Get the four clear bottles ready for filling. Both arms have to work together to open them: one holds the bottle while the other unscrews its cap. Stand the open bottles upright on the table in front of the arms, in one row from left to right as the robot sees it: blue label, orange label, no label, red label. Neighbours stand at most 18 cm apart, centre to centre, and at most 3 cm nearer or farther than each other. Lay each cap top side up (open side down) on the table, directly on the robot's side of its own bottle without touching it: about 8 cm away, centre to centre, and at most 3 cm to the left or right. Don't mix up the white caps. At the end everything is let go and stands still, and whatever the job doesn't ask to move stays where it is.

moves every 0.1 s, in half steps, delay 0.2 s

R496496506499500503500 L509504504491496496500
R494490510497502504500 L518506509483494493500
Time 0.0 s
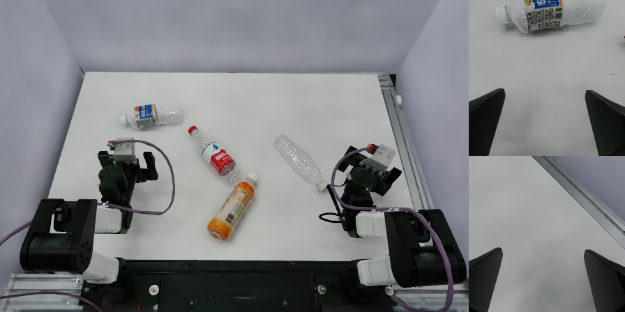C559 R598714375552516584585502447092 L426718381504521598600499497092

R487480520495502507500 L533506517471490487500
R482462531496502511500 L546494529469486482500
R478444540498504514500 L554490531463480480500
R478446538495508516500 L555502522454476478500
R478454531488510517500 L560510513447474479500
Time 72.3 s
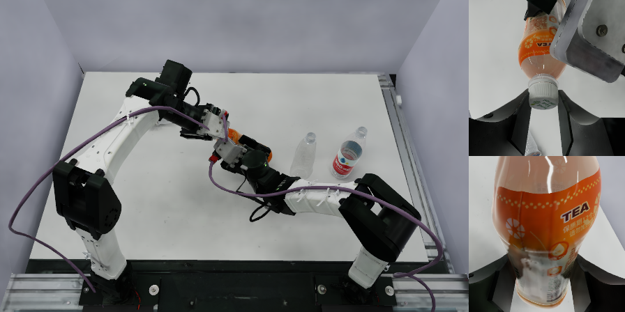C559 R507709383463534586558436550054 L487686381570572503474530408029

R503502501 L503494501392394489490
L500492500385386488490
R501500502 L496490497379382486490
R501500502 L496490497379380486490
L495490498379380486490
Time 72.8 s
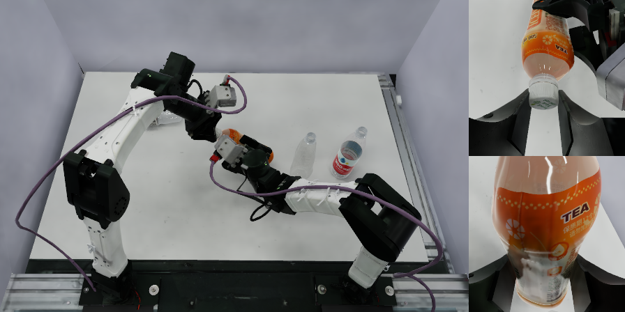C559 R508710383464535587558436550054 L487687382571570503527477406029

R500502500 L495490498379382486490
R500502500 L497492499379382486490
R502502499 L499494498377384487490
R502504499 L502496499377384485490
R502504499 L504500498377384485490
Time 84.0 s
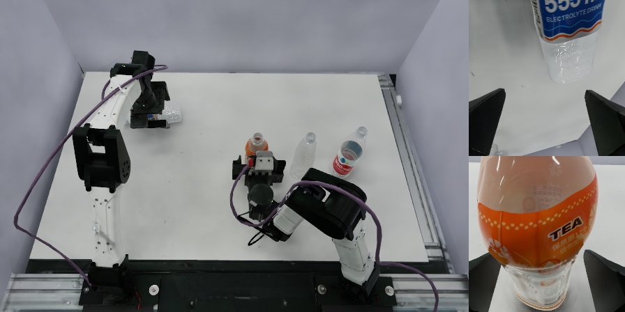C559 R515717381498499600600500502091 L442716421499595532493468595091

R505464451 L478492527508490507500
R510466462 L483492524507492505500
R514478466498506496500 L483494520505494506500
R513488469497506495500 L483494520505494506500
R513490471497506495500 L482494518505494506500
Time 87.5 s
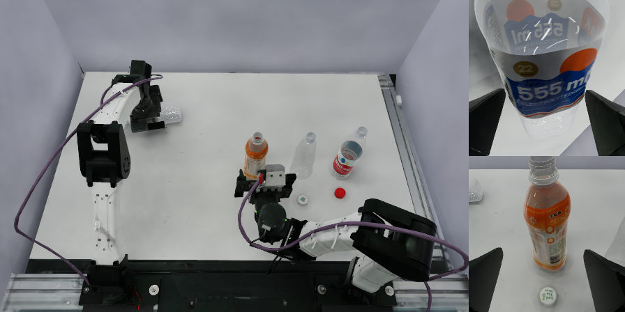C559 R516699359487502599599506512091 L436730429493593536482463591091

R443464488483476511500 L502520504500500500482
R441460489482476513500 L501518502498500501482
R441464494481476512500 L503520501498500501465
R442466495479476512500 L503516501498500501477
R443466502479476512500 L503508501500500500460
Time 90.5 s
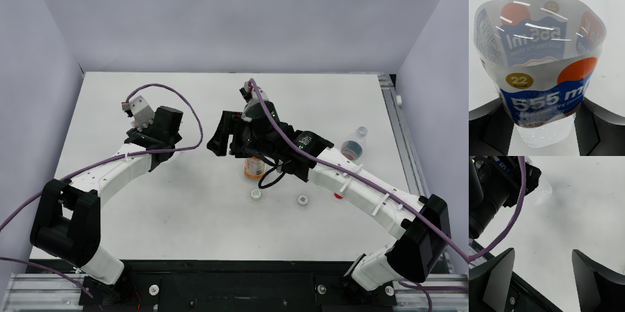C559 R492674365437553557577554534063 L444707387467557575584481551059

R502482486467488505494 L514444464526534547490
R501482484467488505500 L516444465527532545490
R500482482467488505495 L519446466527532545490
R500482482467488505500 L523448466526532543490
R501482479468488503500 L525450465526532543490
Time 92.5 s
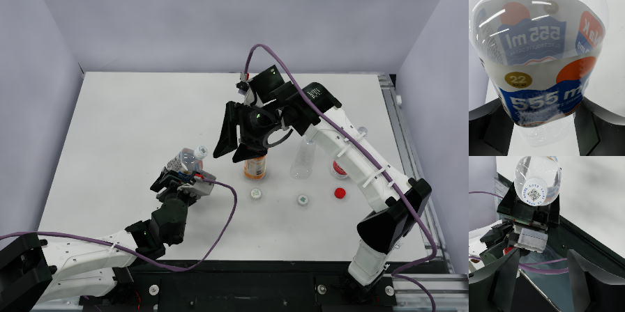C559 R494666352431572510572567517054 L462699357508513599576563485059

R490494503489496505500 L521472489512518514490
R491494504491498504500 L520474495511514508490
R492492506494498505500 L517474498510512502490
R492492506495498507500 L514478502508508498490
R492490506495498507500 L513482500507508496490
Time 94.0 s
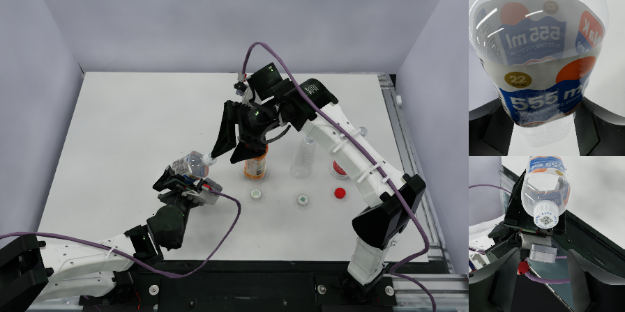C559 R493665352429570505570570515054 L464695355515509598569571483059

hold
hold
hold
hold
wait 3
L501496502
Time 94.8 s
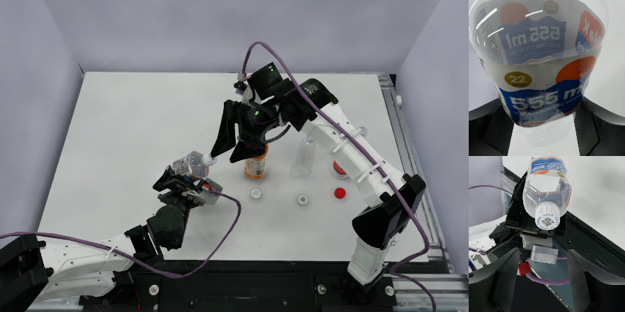C559 R493665352429570505570570515054 L464695355515509598568571483059

hold
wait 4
R486520507499498498500
R470538515
R459548516
R453556512497498499500
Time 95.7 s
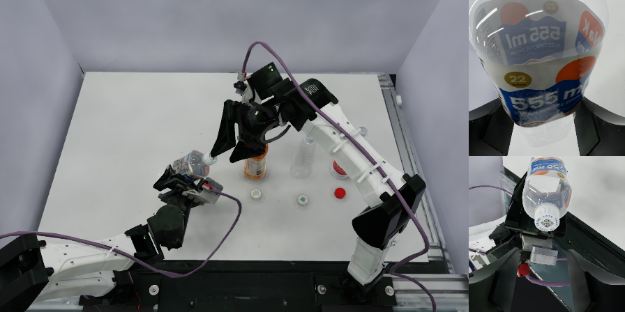C559 R492666353428570506569570516054 L465695355515508598569571483059

R460544504
R468526498
R479512497
R486508498
R489510496
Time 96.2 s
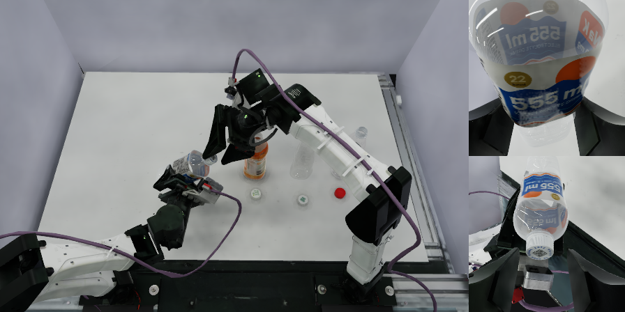C559 R487672355428569505569571515054 L465695355515508598569571483059

R490510494
R492510493
R492510493
R493510495498500496460
R496510496499500498460
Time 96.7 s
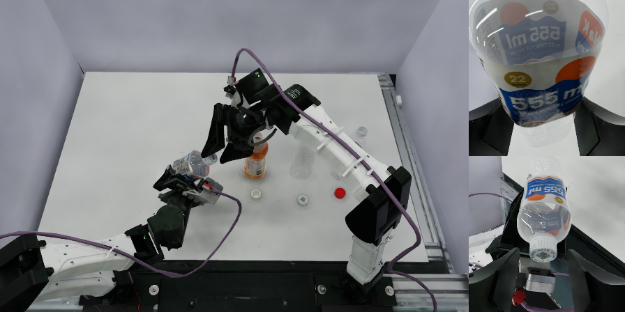C559 R487672355428569505569571515054 L465695355515509598569571483059

R497508499499500498460
R499504498500500500472
R499502498500500500472
R499500498500500500472
R499500498532468497490 L502496499
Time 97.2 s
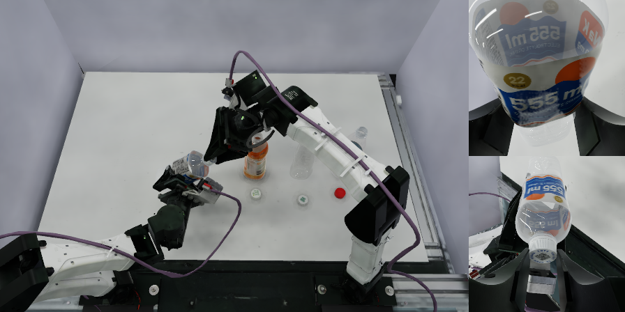C559 R486674355429570505570570515029 L464695355514509599568571483059

R499498498564436495490 L500498500
R499498498595408493490
R499498498614390490490
R504500498620384490490 L502500499
R504500500623380488490 L502500499503506496490
R506498499623378488490 L502500499502506495490
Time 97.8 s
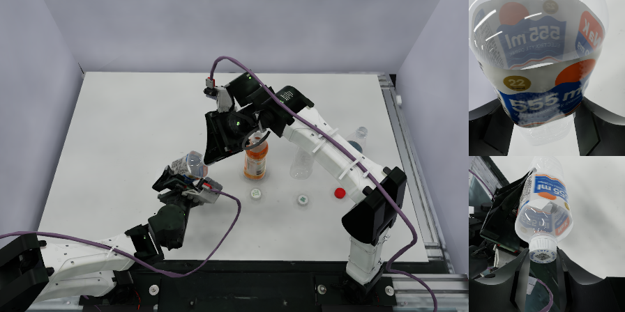C559 R485673354428569505551549571029 L463696355513510599568572484059

R506494499626378489490 L504496500503506492490
R510490497627378490490 L506492499504506491490
R510490497627378490490 L506492499504506491490
R509488500625378491490 L504492498504504491490
R504490503625378491490 L502492499504502491490
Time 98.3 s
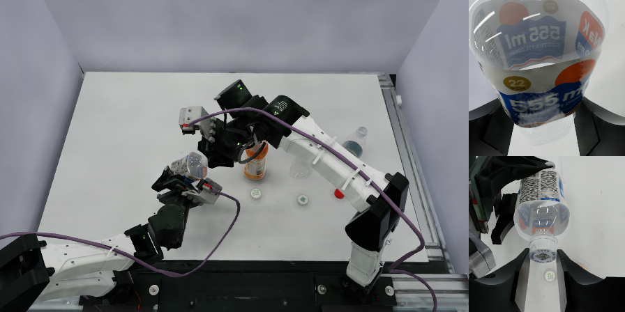C559 R485675353429571504488483598029 L463697356514511598566573482059

R502492504625378491490 L502492499504502491490
R501492506628378492490 L502492499504502491490
R506486508595410493490 L500494500504502491490
R511480508563442496490 L498496501504502491490
R517474507534470497490 L496498500503502492490
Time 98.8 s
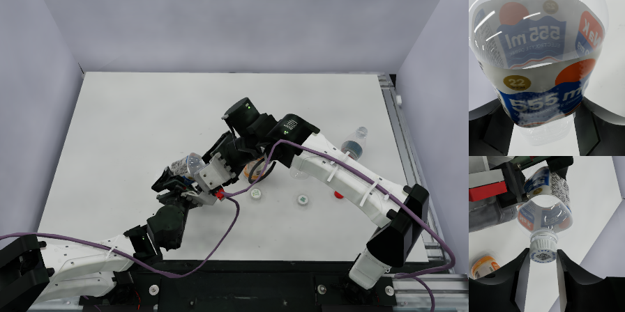C559 R487676351430571503435434539029 L463697355515510598566573482059

R524474504517484498490 L495504498
R530472501511492499490 L495506498
R531474500506496499490 L495510498
R535472503 L493512499
R536470505 L490516498
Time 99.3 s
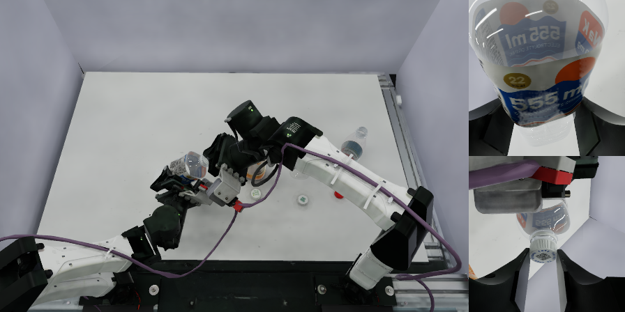C559 R486674351430571502431431520029 L463696356517508598569570482059

R538468505 L486518498
R538464505 L483518497
R538464508 L481516498499494503490
R535464507 L479514499499492503490
R533466508 L481512498499492503490
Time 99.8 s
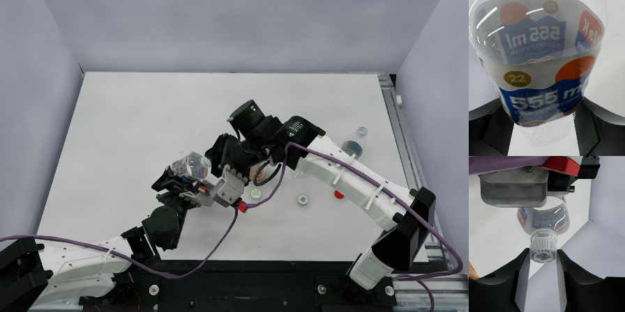C559 R487674351430572501430431519029 L464697356520508598569570480059

R529468504 L482514500499492503490
R522468500 L481516498497492504490
R521468498 L482516500496492506490
R518466500 L484516499496492506490
R513470498 L487516500496494506490
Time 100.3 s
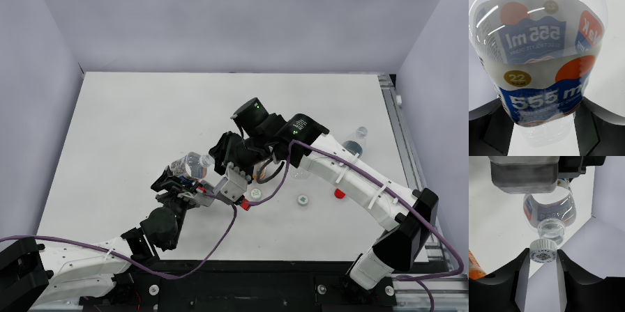C559 R490673352431573502429432520029 L463696355520506598570569482059

R505480497 L490516498496496506490
R499494498 L495512498496498506490
R496504500 L497508499
R495506503 L500506500
R495506503 L500506500
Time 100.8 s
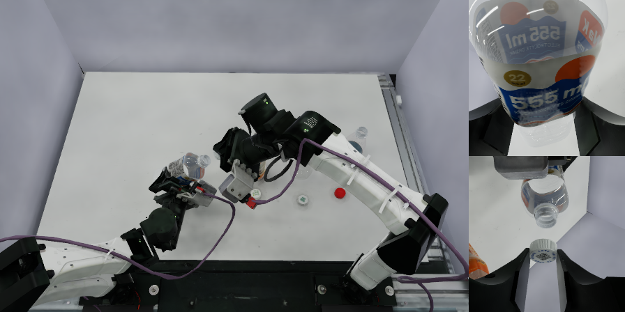C559 R492669352430571504431430519029 L462697355517507598570569483059

R495506503 L500504500
R495506503
R495506503
R495506503
R496506502
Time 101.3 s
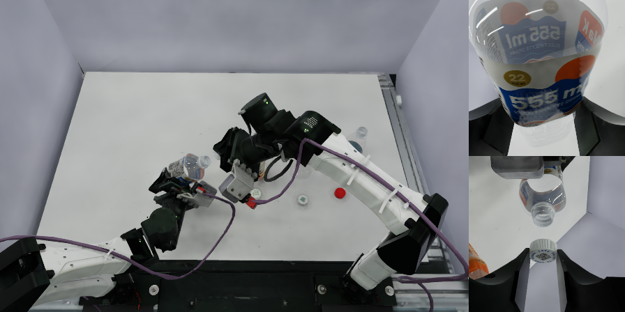C559 R492669352430571504431430519029 L461699355516509598568571482059

R496506500 L503496501
R497502499 L503496501
L503496501
L503496501
R511510499498500492490 L481506512499498494490
R521518498496502484490 L460516522497496490490
R523544502496502470490 L446520536496496487490
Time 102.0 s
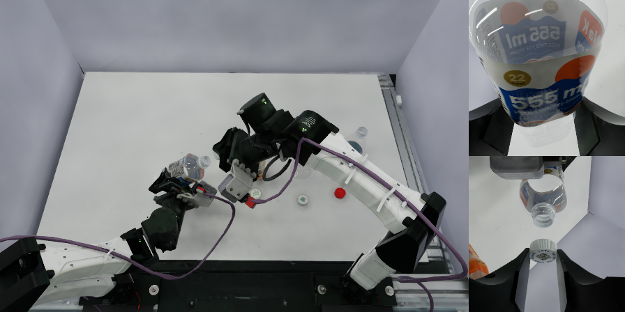C559 R492669352430572504430431519029 L461699356516509598568571483059

R522568505496502460490 L450522538495502480490
R515592508496504451490 L467518537496508478490
R509606509497504448490 L477516534495512476490
R506592504499502453490 L492512524496516478490
R503586501500500455490 L495510522497516477490
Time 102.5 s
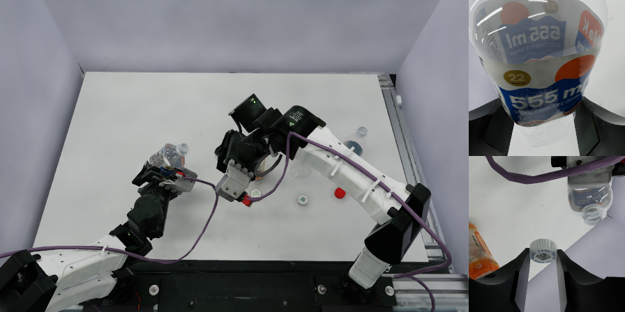C559 R493680354444583501420445523029 L446701364507511599575565488059

R502580504503500456490 L495510521497516477490
R499580507503500456490 L490510521499514476490
R497592504502500454490 L488510521499514476490
R499594503502502454490 L493508521501516475490
R501592502502502454490 L493502521503516474490
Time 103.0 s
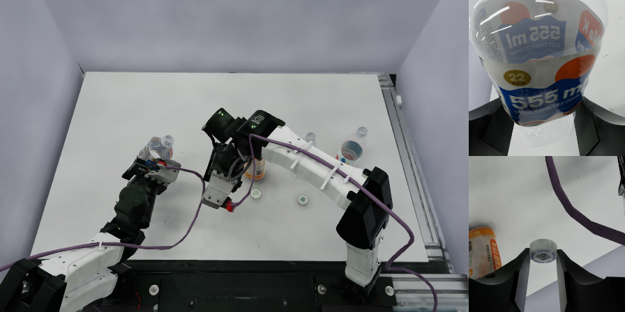C559 R489697356464593499409465523029 L439704369508513599581557486059

R509562500503504465490 L505494515506514477490
R509562500504504467490 L507492514506514477490
R510564497504504467490 L504490518508514476490
R504574498502504463490 L495490521507512474490
R502592495501502462490 L488490526509510473490
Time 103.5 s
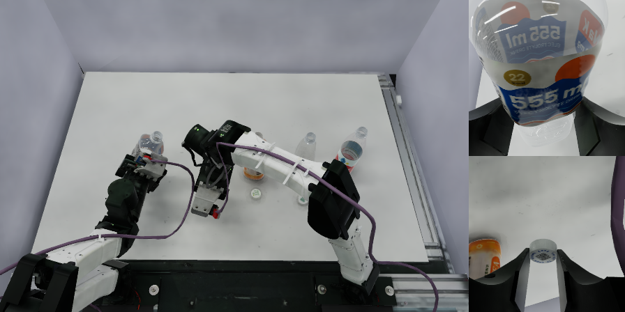C559 R486712358481598498404482523029 L435706372512514598586548483059

R505596493501502462490 L496486529511512472490
R513576491504502467490 L504480527512514474490
R514560493505502475490 L504474531515514472490
R515552495505502484490 L505466538519514471490
R513546496505502488490 L505466547519512471490
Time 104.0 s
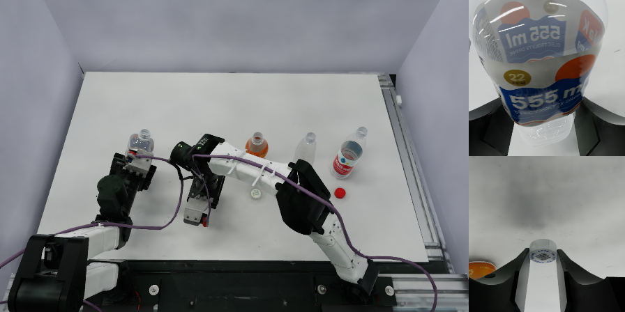C559 R483730357497600496403498523029 L429712375513517598591536482059

R517552494505502488490 L508464552521510470490
R521552492503502487490 L513456554525510470490
R521548492503500487490 L513456554525508470490
R518534491503500487490 L519460551523508471490
R520524490503500487490 L523458551524506472490
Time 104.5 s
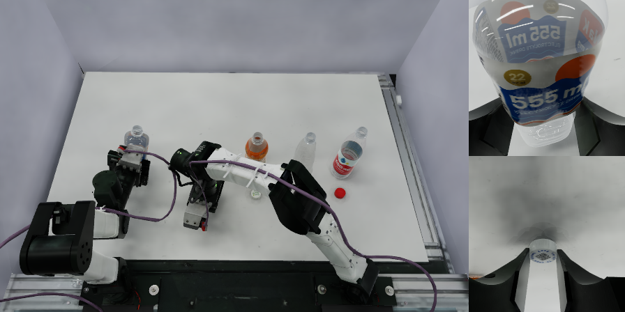C559 R482736358496600498403497523029 L427717381516515598596521481059

R521518489503500487522 L530460547524504472490
R523514488502500486522 L537464544522502473490
R525502488502500486521 L548464539521500474490
R525488488502500486500 L556464537520496477490
R524458486500500487500 L569462531518490478490
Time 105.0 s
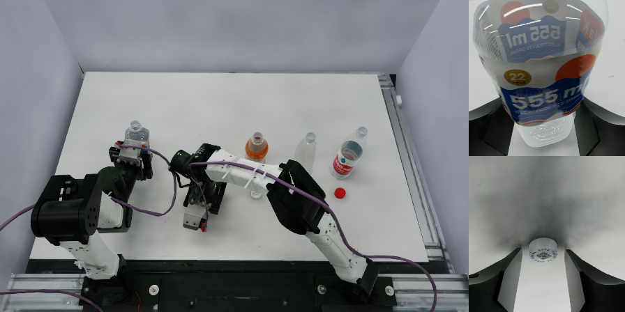C559 R482737359495600499403496523050 L430719386518511598598508481059

R522430487500500487500 L578466522514486479490
R517430489502500490500 L555464517514486484490
R538430488498502496500 L552464510513482487490
R571438481495504498500 L553466503513478487490
R593426481493504504500 L568468497512476488490
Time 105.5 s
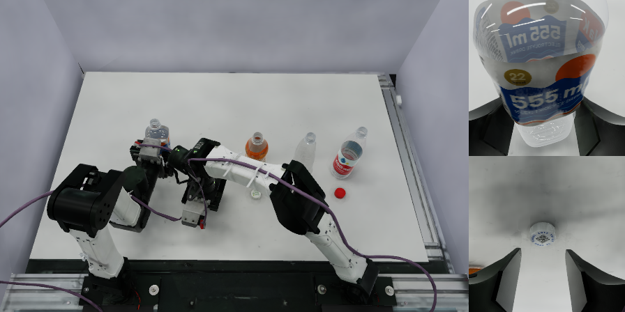C559 R482731359497600499403497523050 L445718388518508598598502482059

R574420488496504509500 L564470497512484488490
R572420496495504518500 L555468497513478489490
R574436488494504519500 L553472494509472491490
R589452476489502519500 L568472489509470491490
R565456483491502518500 L562476489507478492490
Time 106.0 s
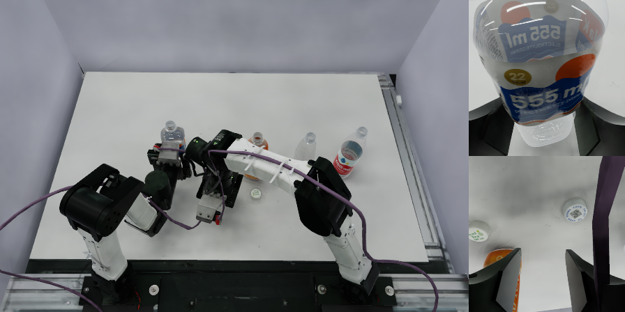C559 R496722357494600495404495528050 L457716385509505599600501491059

R558450487495502522500 L547486490504472494490
R560452481495504527500 L539494489500468496490
R577458471493506526500 L554494487498466496490
R562460476495504522500 L552494488498476496490
R556454479498506523500 L539500489497474499490
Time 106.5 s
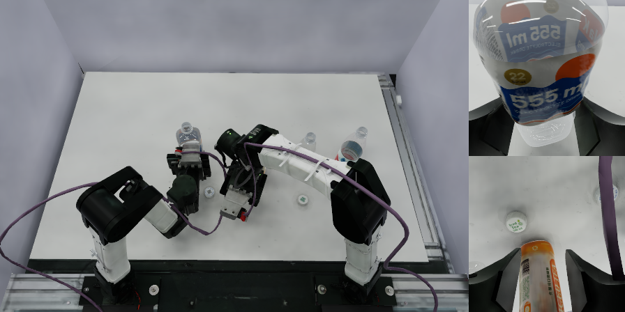C559 R511716354483598491407487534050 L472713382499501600600499501059

R556458472497506521500 L530506492496470502490
R570464465495510521500 L537508493495468503490
R577454466495514522500 L534516492496478502490
R577448462495518522500 L517528494497486499490
R567452460495518521500 L497538495498490501490
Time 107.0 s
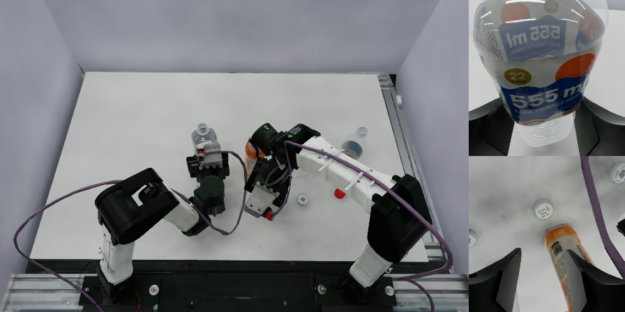C559 R524708352470595494413475543050 L482712381486501599599500514059

R561458456490518516500 L496540497499494498490
R551468459487516513500 L502528499502496495490
R546474462485516510500 L504520500503498492490
R539480465484518508500 L504516500504498491490
R534478465484518508500 L506514499504498491490
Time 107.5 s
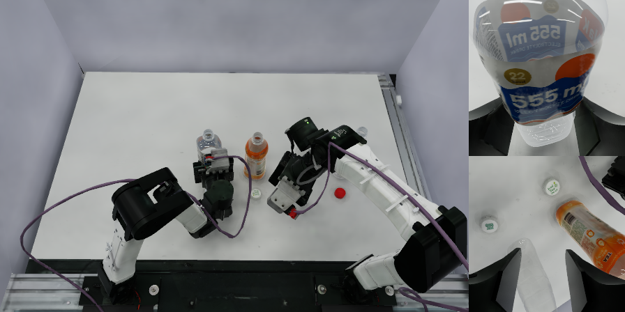C559 R535699350459591500423465553050 L481720380483504598598504517059

R529476468486520507500 L504514500505498493490
R526474471487520509500 L504514500504498494490
R520472477488520508500 L506514499
R517470480489520510500 L506514499
R513468482491520509500 L506514499498500501514
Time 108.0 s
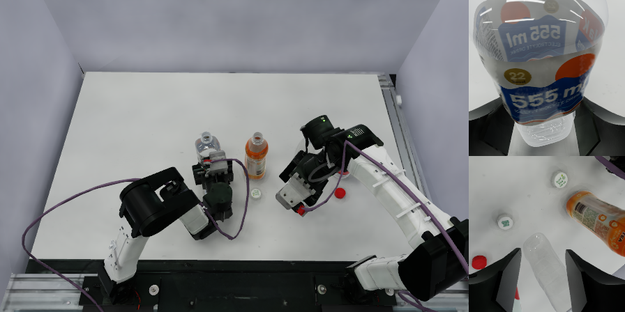C559 R540696348457590500430466563050 L481721380481501598598499519059

R512468483492522511500 L508512498496502502514
R510468484494520510500 L508510498496502502534
R508470485494520510500 L506504499498500501522
R507470487495520507500 L511492481499500498515
R507472487495520507500 L514484462
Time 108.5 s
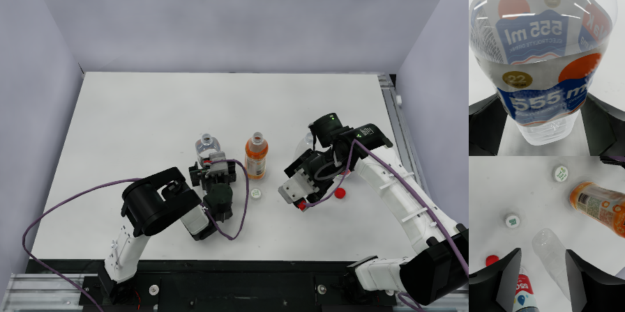C559 R542693348454589503438466571050 L481723380481502598598501519091

R505474488495516507500 L519470439
R507478487496514506500 L518454424
R505478488496512506500 L508444422
R505480487496510506500 L497452441501494497500
R503480487498508505500 L488458459500494500500
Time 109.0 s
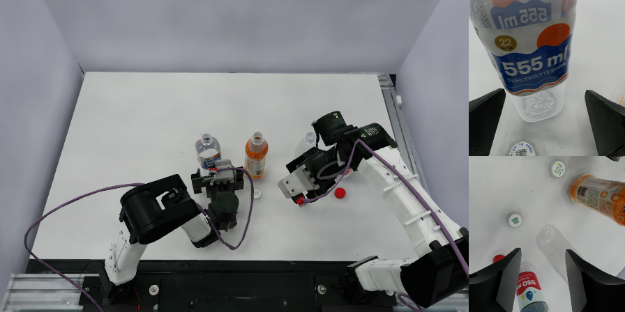C559 R543692348454588505445467577050 L486718371484502599599500516091

R503482487498506505500 L484464472497494504500
R501482488498506505500 L484464477497496504500
R501482488498506505500 L489464479
R501484488500504504500 L491470482
R500488491 L492476484
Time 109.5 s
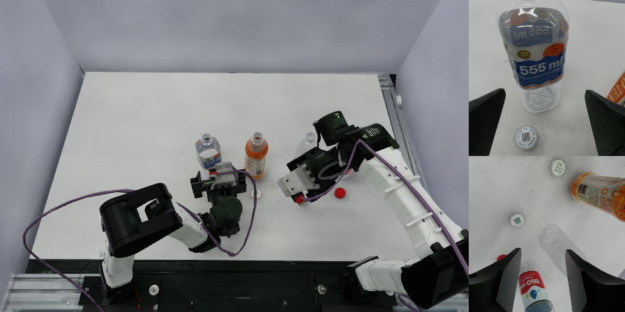C559 R543691348453588506448467579050 L486711366482502598598499518091

R500496496 L493478486
L495476485
L496472487
R499504503498502501500 L496474488
L497478490
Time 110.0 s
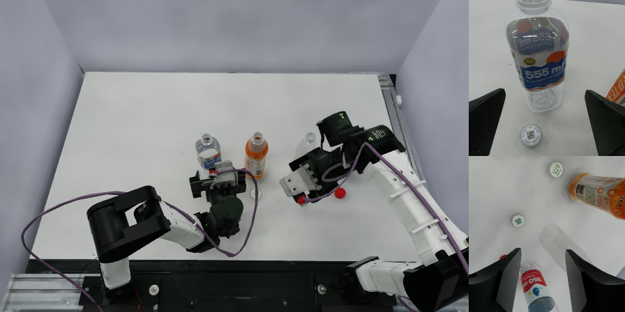C559 R544689346451587507449466579050 L486708365482503598598501518091

R499504503 L498482492
L498484492
L499484494
L499482494
L499482494
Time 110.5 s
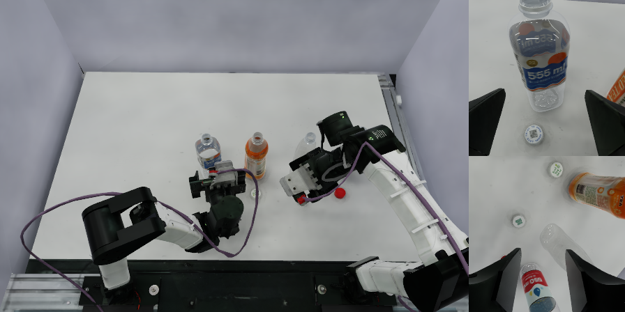C559 R544689346451587506450466580050 L485707364482503598598503518091

L499484494
L500490496
hold
hold
hold
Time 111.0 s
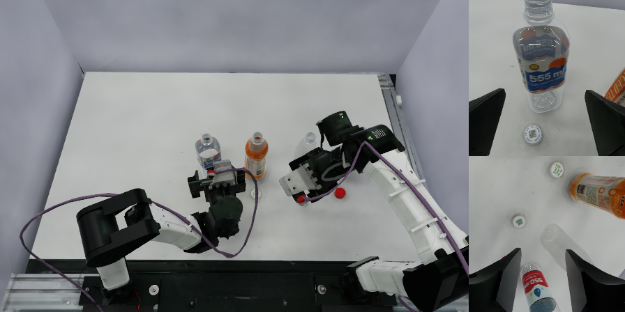C559 R544689346451587506450467580050 L485705363482503598598500518091

hold
hold
hold
hold
hold
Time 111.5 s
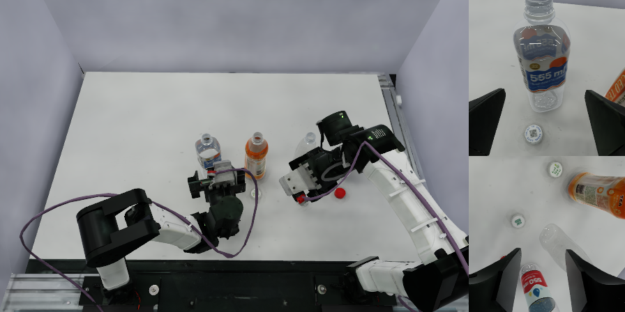C559 R543689347451587507450466580050 L485705363481503598598500519091

hold
hold
hold
hold
hold
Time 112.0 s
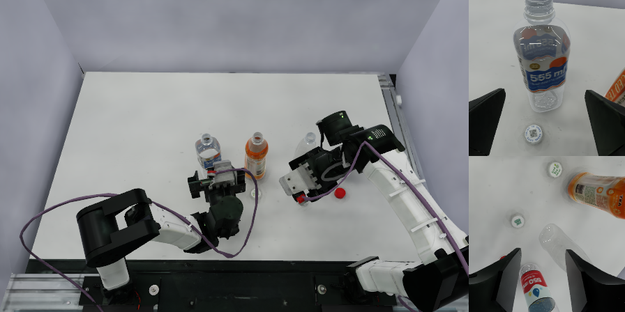C559 R543689347451587507450466580050 L485705363481503598598500519091

hold
hold
hold
hold
hold
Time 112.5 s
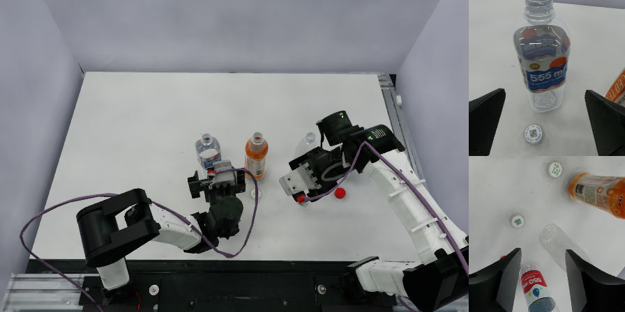C559 R543689347451587507450466580050 L485705363481503598598500519091

done
